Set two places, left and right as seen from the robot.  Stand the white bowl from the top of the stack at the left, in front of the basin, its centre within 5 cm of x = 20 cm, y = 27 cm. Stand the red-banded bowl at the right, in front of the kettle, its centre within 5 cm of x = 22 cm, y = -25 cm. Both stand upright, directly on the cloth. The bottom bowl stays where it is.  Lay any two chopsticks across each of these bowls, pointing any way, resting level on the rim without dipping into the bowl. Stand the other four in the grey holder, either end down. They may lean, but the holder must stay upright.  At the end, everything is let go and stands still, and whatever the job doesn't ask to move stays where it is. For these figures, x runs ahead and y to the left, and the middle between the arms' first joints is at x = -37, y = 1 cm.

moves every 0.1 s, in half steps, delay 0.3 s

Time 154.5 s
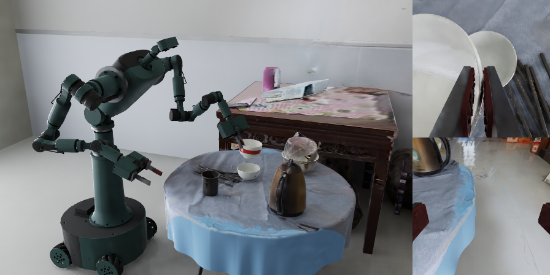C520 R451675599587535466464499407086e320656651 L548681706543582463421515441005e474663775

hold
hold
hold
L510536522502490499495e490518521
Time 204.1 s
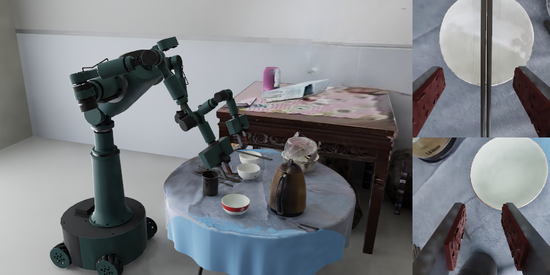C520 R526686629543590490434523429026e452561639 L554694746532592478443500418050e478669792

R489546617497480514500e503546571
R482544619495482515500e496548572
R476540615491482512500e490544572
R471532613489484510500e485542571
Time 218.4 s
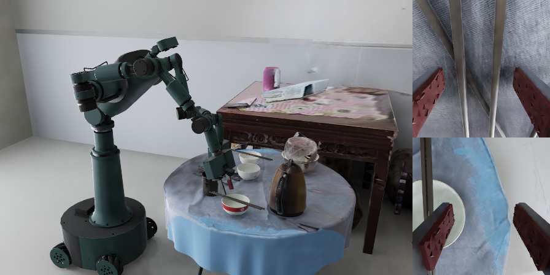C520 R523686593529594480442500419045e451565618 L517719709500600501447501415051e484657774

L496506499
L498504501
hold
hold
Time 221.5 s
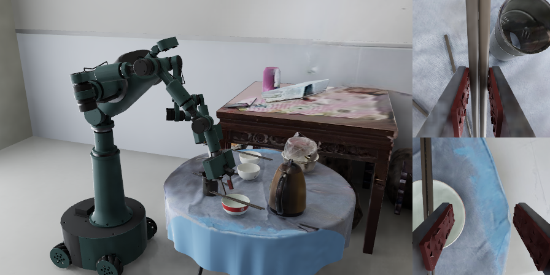C520 R523686593529594480442500419045e451565618 L509685680520588457421489439012e469660768

L494464449475518484490e465512498
L492466450474518486490
L495466451475518484490
L495466451475518484490
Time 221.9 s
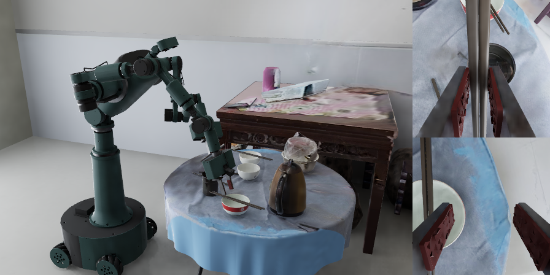C520 R523686593529594480442500419045e451565618 L508675668523574437411489455012e467662770

L495466451472520482490e487508505
L495466451472520482490e485506501
L494468453476516485490
L495470457478516487490
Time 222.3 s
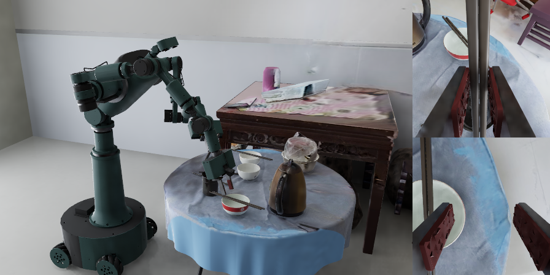C520 R523686593529594480442500419045e451565618 L507667656521556420405494470012e466664772

L498484477489510493490
L501496496e494500496
Le488500496
hold
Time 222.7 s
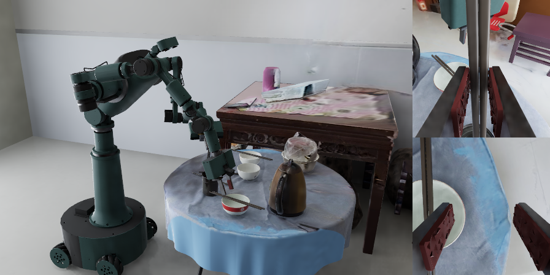C520 R523686593529594480442500419045e451565618 L505661647516540410402500483012e466665772

hold
hold
L500512500
L502524499
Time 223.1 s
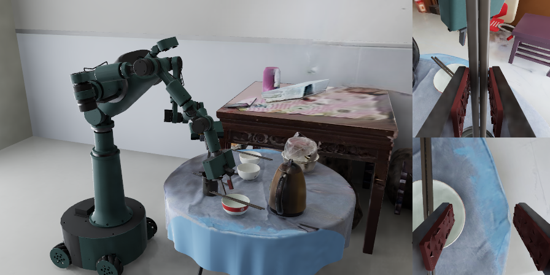C520 R523686593529594480442500419045e451565618 L506660647515539409401500484012e466664772

L502528499
L500524500e479508501
L500524500e479506501
L500526500500498500490
L501528502
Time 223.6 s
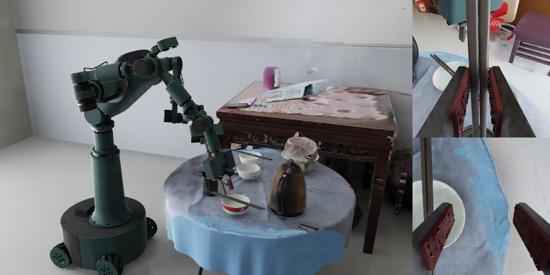C520 R523686593529594480442500419045e451565618 L506665647515539409401501484012e465665773

L500526500
L500528500
L500528500
L500528500
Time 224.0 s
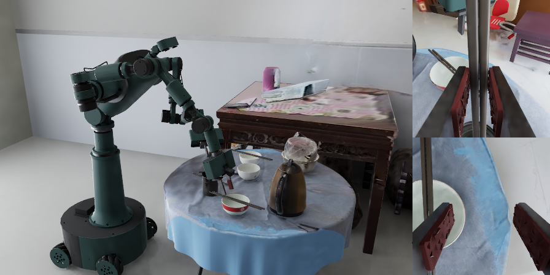C520 R523686593529594480442500419045e451565618 L506669647516539409401501483012e462666773

L500526500
L500514500
L500512500
L500518500
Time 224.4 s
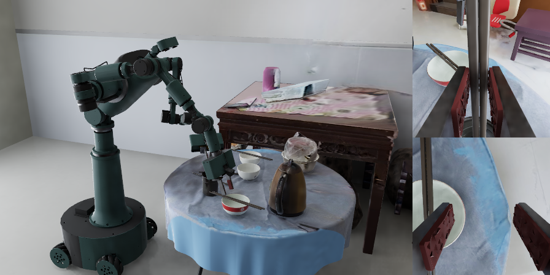C520 R523686593529594480442500419045e451565618 L506676646516539409401501483012e462667775

L500520500
L500516500
L500514500
L500514500
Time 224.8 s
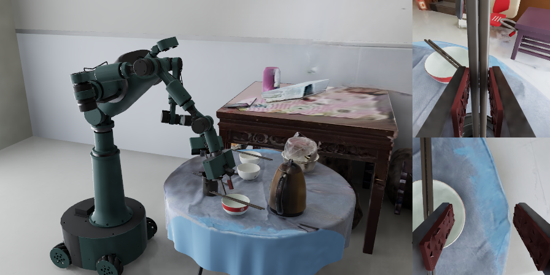C520 R523686593529594480442500419045e451565618 L506679646516539409401501483012e462668776

L500512500
L500510500
L502510499
L500508500
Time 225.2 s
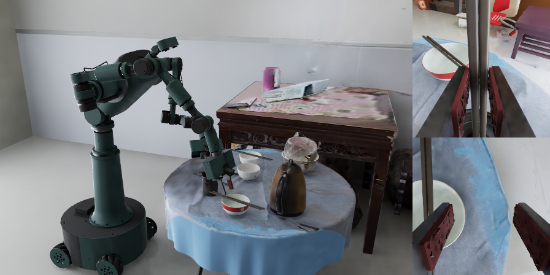C520 R523686593529594480442500419045e451565618 L506682646516539409401501483012e461668776

L500508500
L500508500
L500508500
L500506500
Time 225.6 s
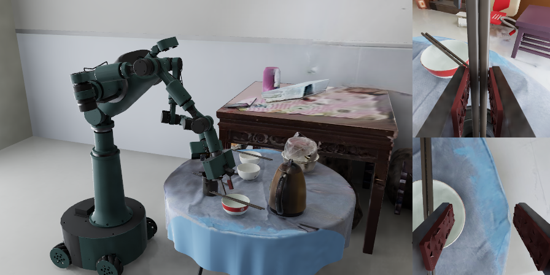C520 R523686593529594480442500419045e451565618 L506684646516539409401501483012e461668777

L500506500
L500506500
L500508500
L500508500
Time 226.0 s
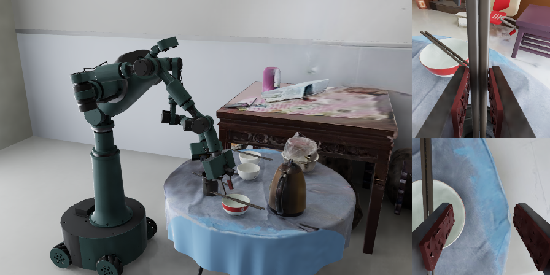C520 R523686593529594480442500419045e451565618 L506686646516539409401501483012e462669777

L500506500
L500506500
L500508500
L500504500
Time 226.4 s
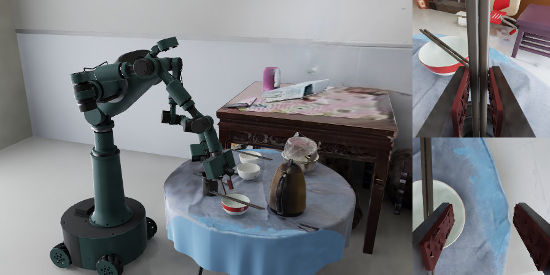C520 R523686593529594480442500419045e451565618 L506687646516539409401501483012e462669777

hold
hold
hold
hold
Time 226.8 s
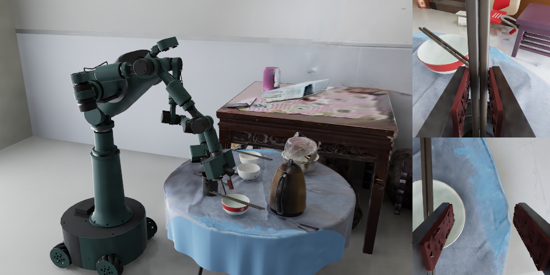C520 R523686593529594480442500419045e451565618 L507689646516539409401501483012e462669777

L500500500500498500516
L500500500498498501516
L500500500498500501508
hold
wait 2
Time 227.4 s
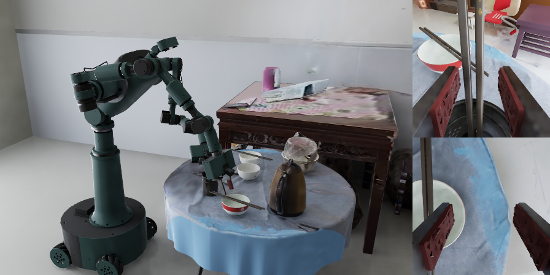C520 R523686593529594480442500419045e451565618 L506689646516539409402500482027e461669777

L497484516
L494468530
L495450527503496503500
L496436523506492506500
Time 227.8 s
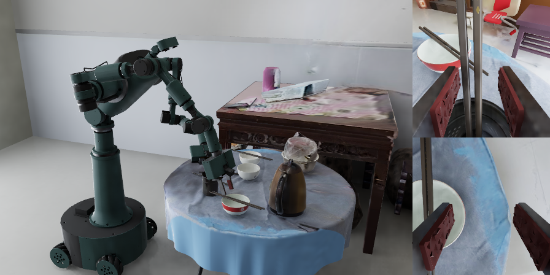C520 R523686593529594480442500419045e451565618 L506688647516539409402500482027e461669777

L503430525508486510500
L509434531512482515500
L514440544515480518500
L518446555517478517500
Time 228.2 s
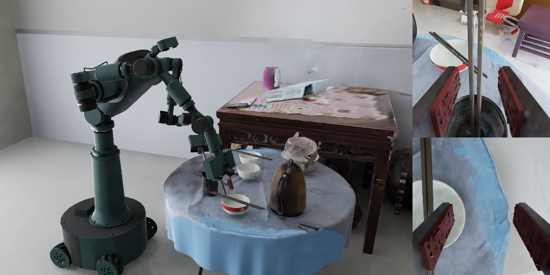C520 R523686593529594480442500419045e451565618 L506677653519543412403498478027e457670777

L517456553514480516500
L515462548512482515500
L509482524507490508500
L501494504
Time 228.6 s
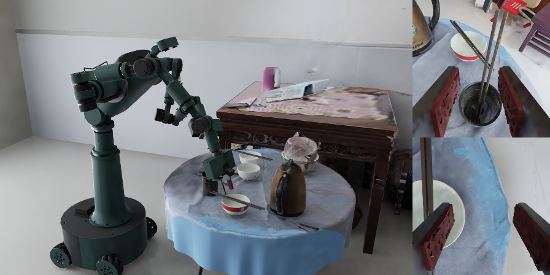C520 R523686593529594480442500419045e451565618 L509665663526556421408489462027e453666770

hold
hold
hold
L508512504503498503500e504500501
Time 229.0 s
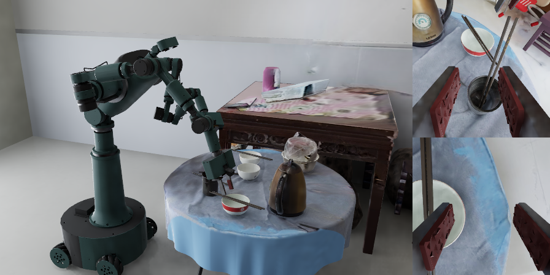C520 R523686593529594480442500419045e451565618 L511660668528560425412486456027e453663766

L527548516513488512500e512496498
L548588533523474523500e521490494
L560618555533464533500e529486492
L562634577538454539500e535480490
L553636593541448543500e536476489
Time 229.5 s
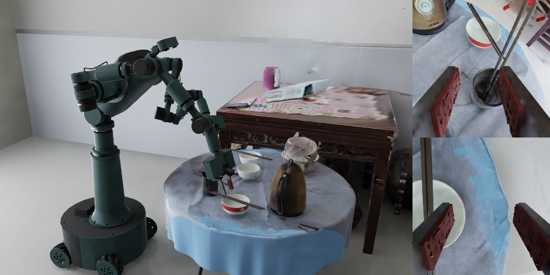C520 R523686593529594480442500419045e451565618 L514669671528567432416483448027e455662766

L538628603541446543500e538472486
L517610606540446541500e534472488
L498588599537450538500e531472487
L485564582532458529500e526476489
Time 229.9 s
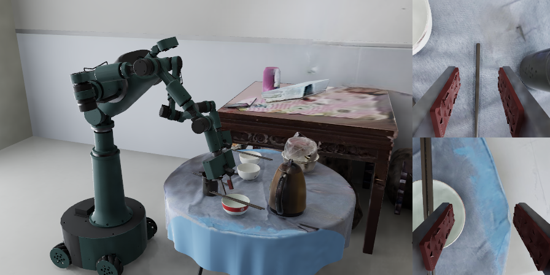C520 R523686593529594480442500419045e451565618 L525695686524589461442480421027e461659764

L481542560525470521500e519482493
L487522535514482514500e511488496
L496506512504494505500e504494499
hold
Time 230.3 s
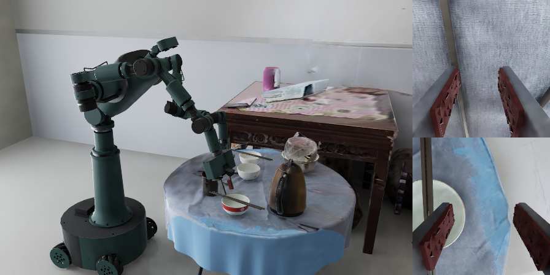C520 R523686593529594480442500419045e451565618 L526716707506600494481495402027e467653761

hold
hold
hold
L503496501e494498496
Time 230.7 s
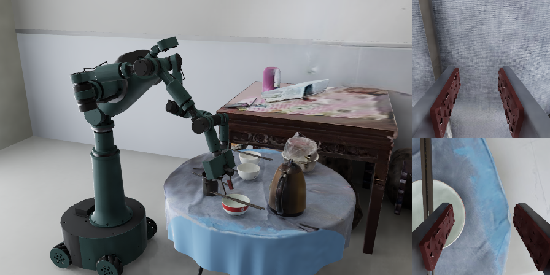C520 R523686593529594480442500419045e451565618 L524718712500600500489500401027e469652760

L507490508497502499500e478494487
L506486521497504497500e460490478
L500490536e452486473
L491498546503500501500e458484477
L489502534e473486484
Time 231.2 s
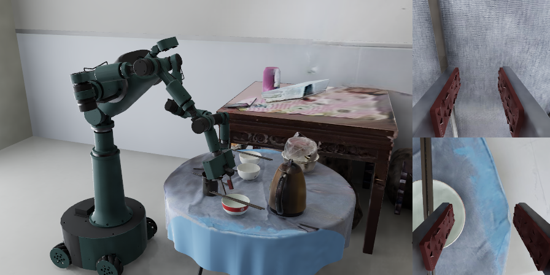C520 R523686593529594480442500419045e451565618 L525717713501600499488500401027e467651759

L494502513e491494493
hold
hold
hold
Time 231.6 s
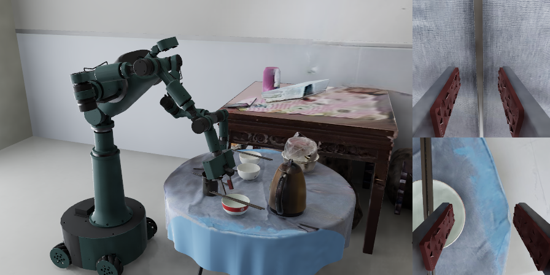C520 R523686593529594480442500419045e451565618 L524716721501600500487500401027e458648754

hold
L500506500
L500510500501500502500
L500510500e516516515
L502508499e516520520
L501508502
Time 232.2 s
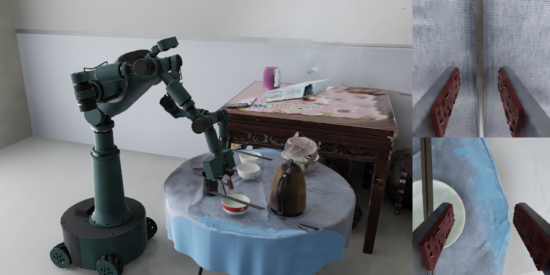C520 R523686593529594480442500419045e451565618 L524717721501600500487500401027e458649755

L500506500500498500500
L500506500
L500506500e512514515
L500508500e515516518
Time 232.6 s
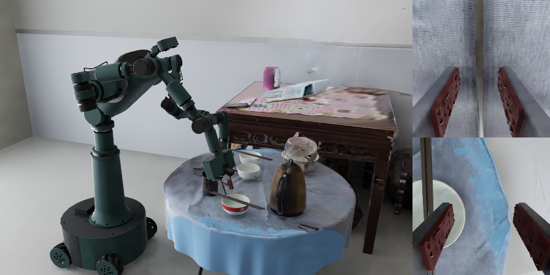C520 R523686593529594480442500419045e451565618 L524718721501600500487500401027e460651757

L501510502
L500508500503498501500
L500506500
L502504499
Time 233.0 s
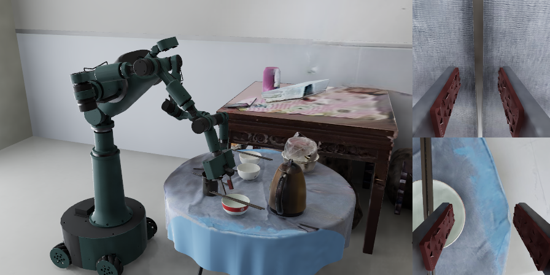C520 R523686593529594480442500419045e451565618 L524720721500600500488500401027e461653759

L500506500e507512512
L500506500e507514514
hold
hold
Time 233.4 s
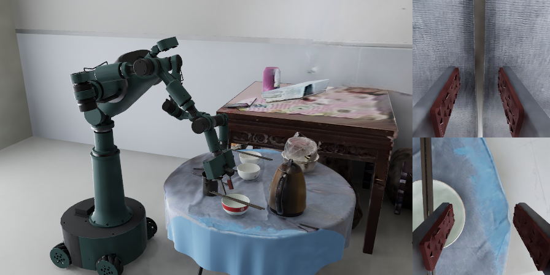C520 R523686593529594480442500419045e451565618 L524721721500600501489501401027e462653760

hold
hold
L499500498500500500472
L500500500500500500472
L500500500498500501488
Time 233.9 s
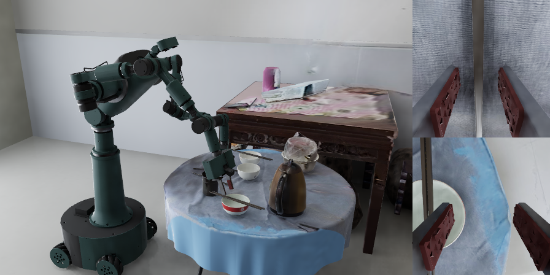C520 R523686593529594480442500419045e451565618 L524722721500600501489501401027e463655761

L500500500500500500495
L500500500500500500495
L500500500500500500495
hold
